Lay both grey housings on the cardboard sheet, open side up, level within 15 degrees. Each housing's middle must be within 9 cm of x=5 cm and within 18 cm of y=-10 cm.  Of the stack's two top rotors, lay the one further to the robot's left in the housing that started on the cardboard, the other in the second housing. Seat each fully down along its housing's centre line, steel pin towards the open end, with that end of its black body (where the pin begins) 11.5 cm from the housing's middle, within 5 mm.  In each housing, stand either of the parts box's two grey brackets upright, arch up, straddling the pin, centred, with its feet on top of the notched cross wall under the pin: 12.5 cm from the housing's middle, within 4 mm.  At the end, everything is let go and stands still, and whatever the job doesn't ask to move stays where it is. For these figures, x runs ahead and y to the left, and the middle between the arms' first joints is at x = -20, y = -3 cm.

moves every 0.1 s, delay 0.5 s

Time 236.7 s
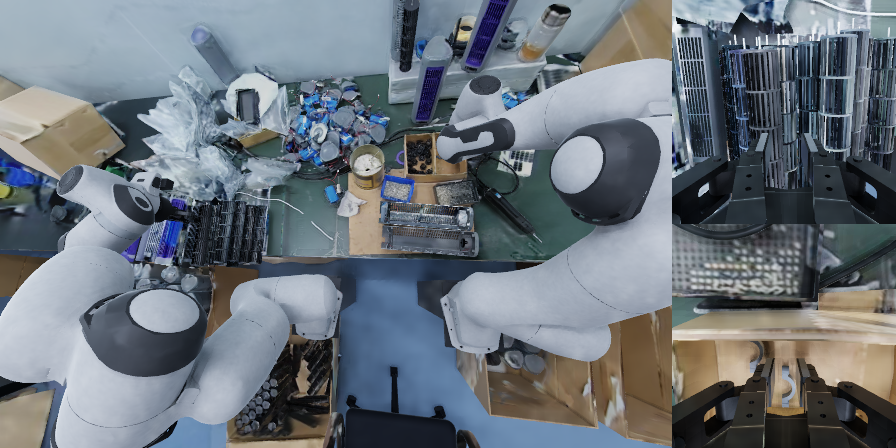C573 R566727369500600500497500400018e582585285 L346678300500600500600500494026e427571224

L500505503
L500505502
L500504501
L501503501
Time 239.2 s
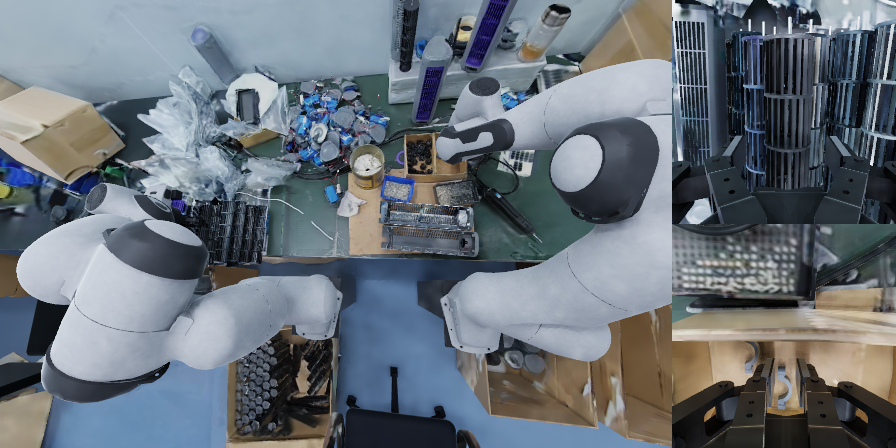C573 R565728368500600499497499400018e583585286 L340697299500600502600500500062e424570245

R500505505 L504504503
R499503505 L504503503
R499501504 L504502503
R500499503 L504502503
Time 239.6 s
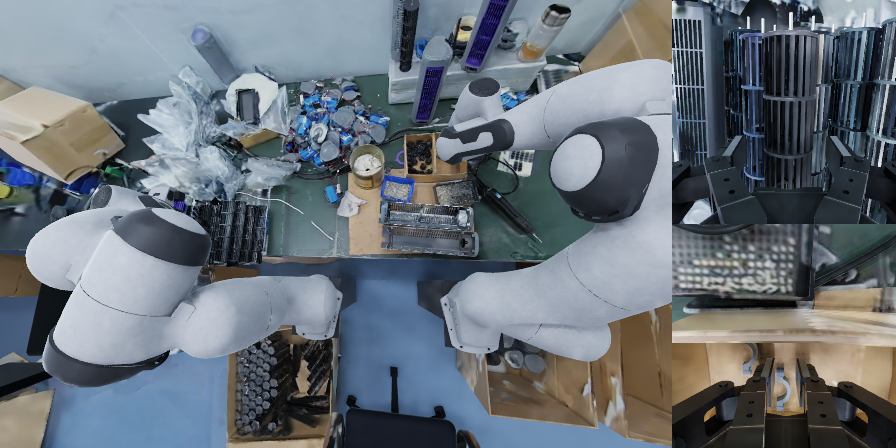C573 R565729367500600499496499400018e583586287 L340699299500600501600500500062e424570248

R500499502 L504502503
L503502502
L502501501
hold
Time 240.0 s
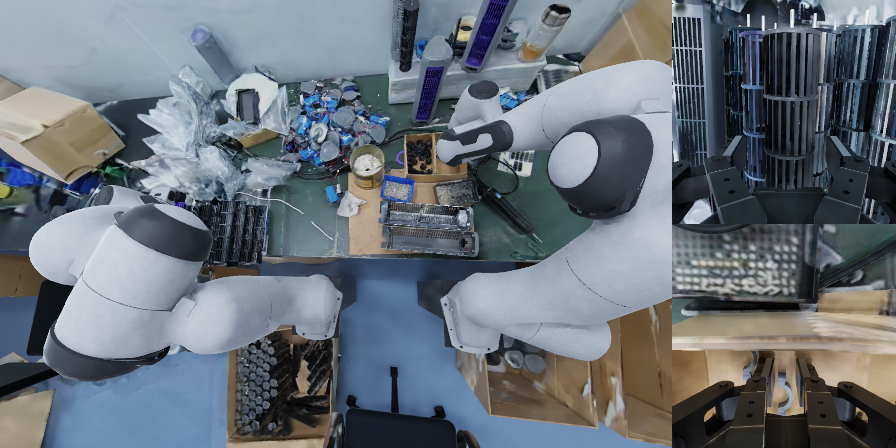C573 R565730368500600500497500400018e583586288 L340700299499600501600501499062e424570249

hold
hold
R500500499499500501482 L499500499500500500460
R500500499499500501482 L500500500500500500460
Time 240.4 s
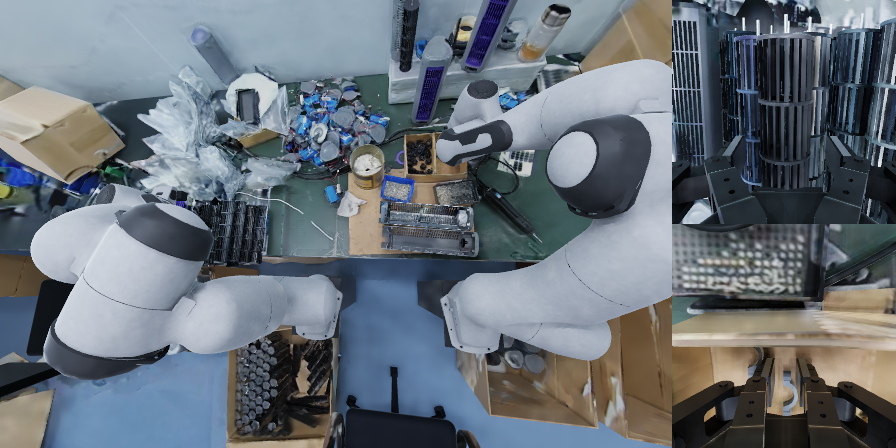C573 R565730369500600501497501400018e583587288 L341700300500600501600500499062e424570250

R500500499499500501485 L500500500500500500460
R500500499499500500494 L500500500500500500460
R500500499499500500494 L500500500500500500460
R500499499499500500494 L501500500500500499461
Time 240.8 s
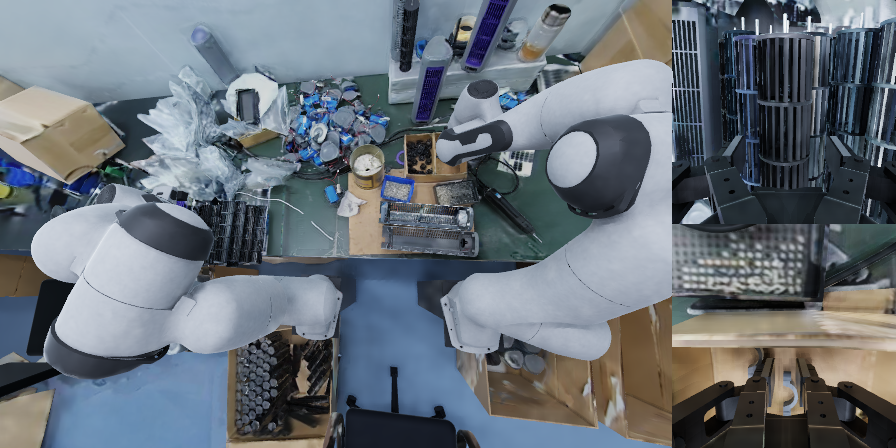C573 R565730369500600501497501400010e583587288 L341700300500600501600500499054e424570250

R501499499 L501500500500500499461
R500499499 L501500500500500499461
R500499499
hold
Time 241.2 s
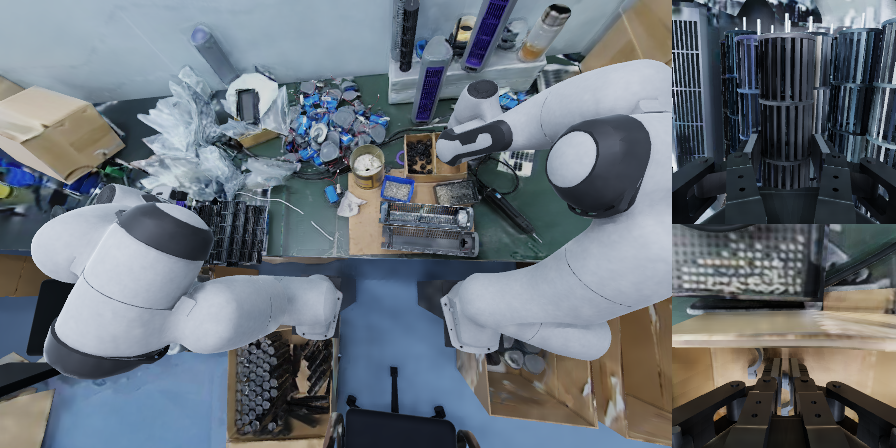C573 R565730369500600501497501400006e583587288 L340700300499600501600501499039e424570250

hold
hold
hold
hold
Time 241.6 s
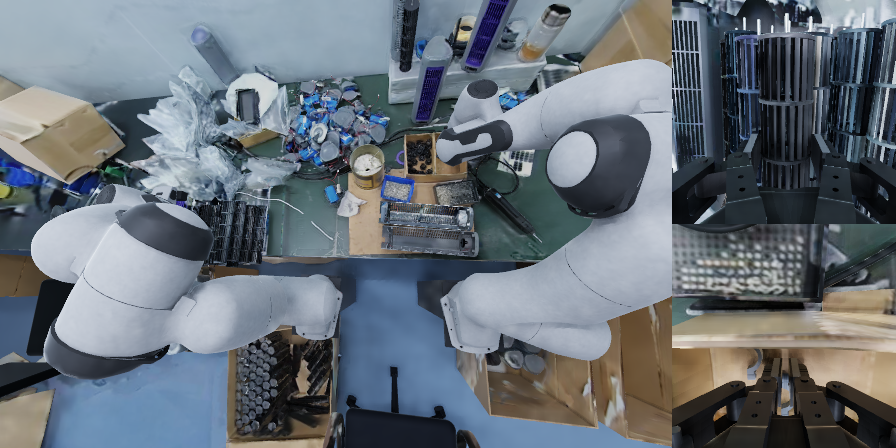C573 R565730369500600500497500400006e583587288 L340700300500600501600500499039e424570250

R499483500 L502486500
R499466500 L503471501
R501451499 L509459503500499500490
R503440498 L513449505501497500490
R504440496 L525455507502493500490
R504445494 L535464507502491500490
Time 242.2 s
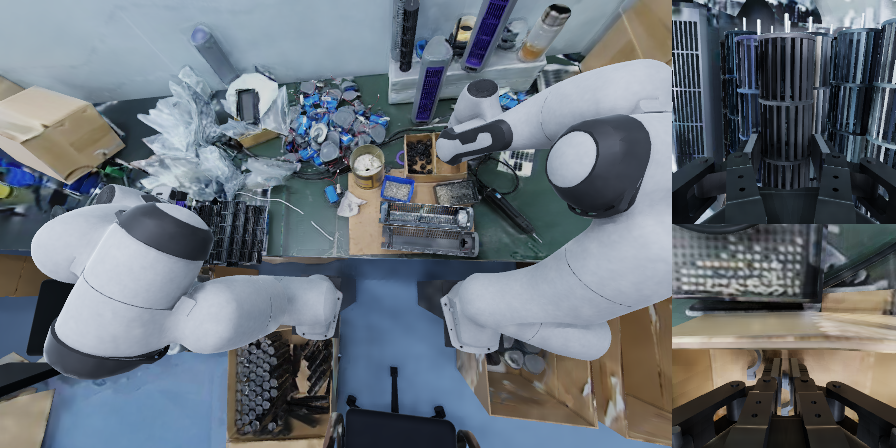C573 R565730369500600499496499400006e583586287 L340700300500600501600500499039e424570248

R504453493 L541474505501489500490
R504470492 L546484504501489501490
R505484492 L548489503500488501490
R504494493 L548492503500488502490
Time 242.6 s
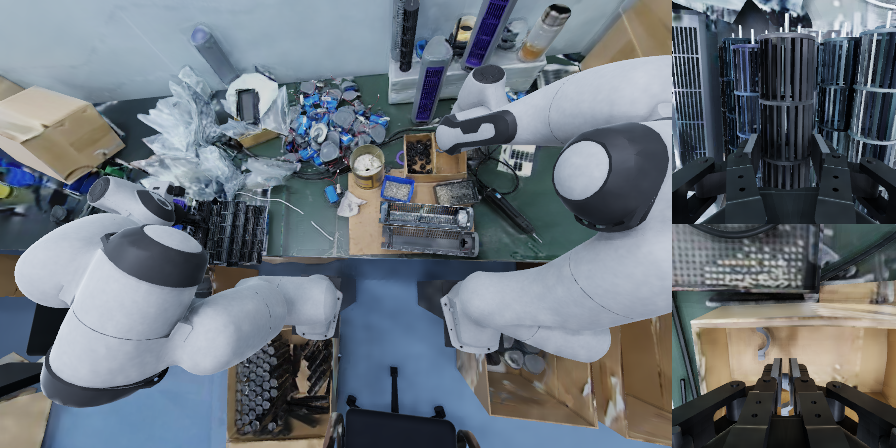C573 R564715371499600499495499400003e581581280 L345691303500600500600500500039e425570238

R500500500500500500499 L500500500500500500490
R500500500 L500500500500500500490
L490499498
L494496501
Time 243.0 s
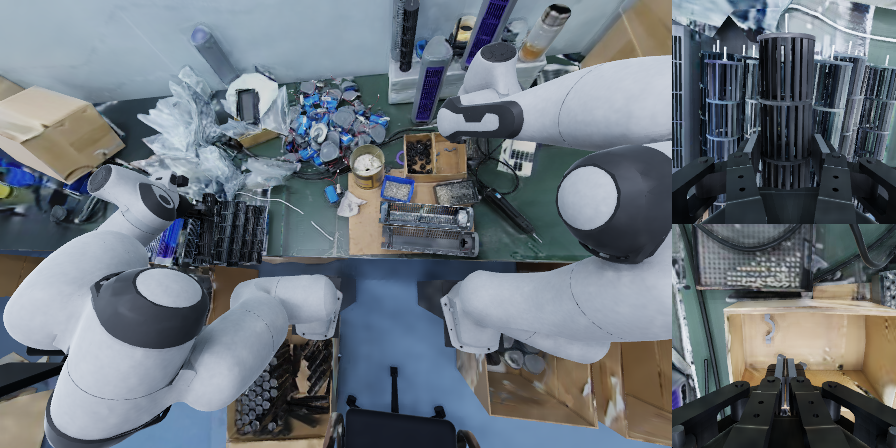C573 R564705371500600500496500400001e578577274 L359688307502600501599498510039e427570228

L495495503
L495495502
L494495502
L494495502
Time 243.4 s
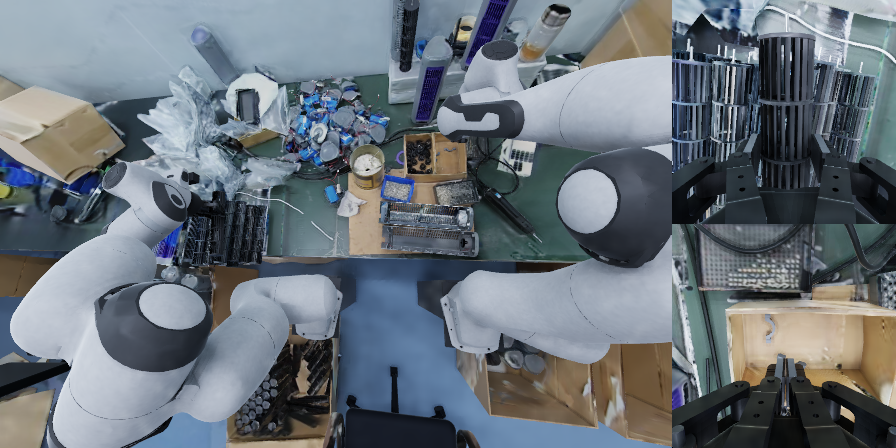C573 R564705370500600500496500400001e578577273 L362689307504600500599496511039e428570226

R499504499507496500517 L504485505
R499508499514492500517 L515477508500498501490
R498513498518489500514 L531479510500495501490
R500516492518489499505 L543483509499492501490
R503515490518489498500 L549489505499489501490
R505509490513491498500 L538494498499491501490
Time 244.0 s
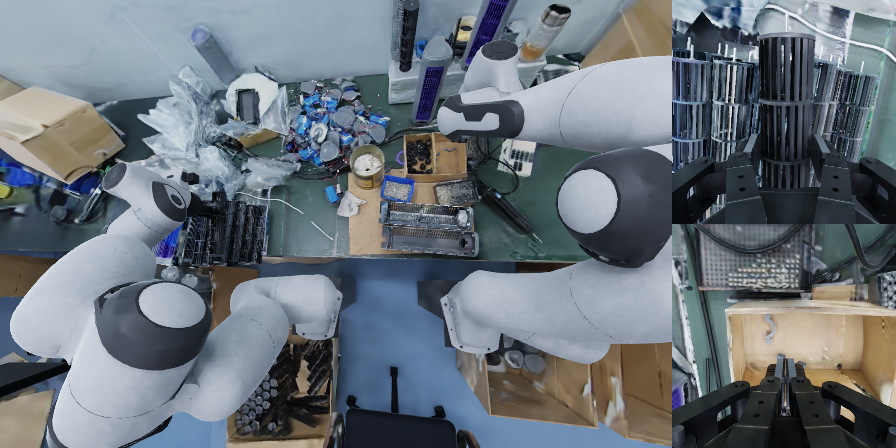C573 R564705371499600502497502400008e578577273 L362688308503600501599497511039e428570225

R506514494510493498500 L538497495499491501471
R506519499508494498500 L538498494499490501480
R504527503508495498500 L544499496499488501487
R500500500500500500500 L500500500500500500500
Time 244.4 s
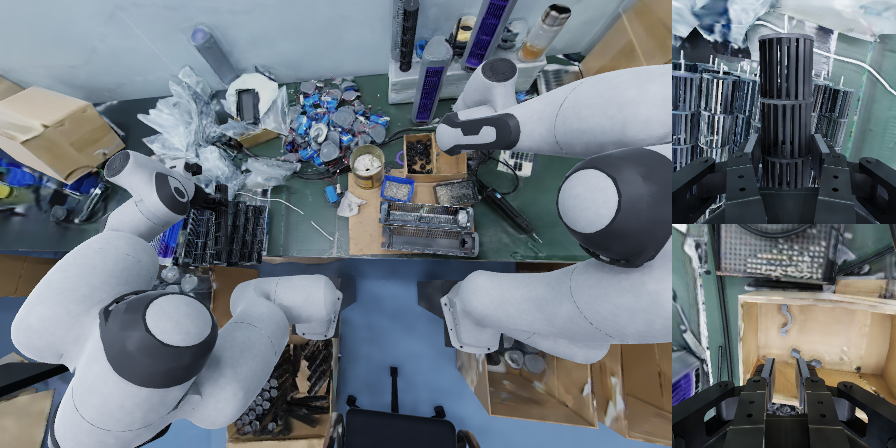C573 R562710372496598518505518402018e578577274 L373684314503600501599497517025e430571223

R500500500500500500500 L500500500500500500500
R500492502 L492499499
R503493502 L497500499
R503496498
